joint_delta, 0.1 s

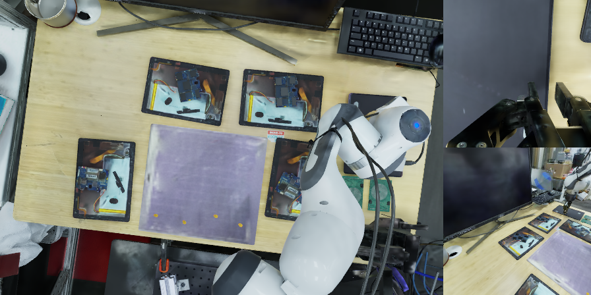R joints -22 49 -12 -84 14 131 -43, 615 -374 40, 0 1 -100, -4 100 1, 26. Camera 522 1 1103, -1 0 -100, 13 -99 0

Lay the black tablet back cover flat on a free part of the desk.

R506511496506501504518501
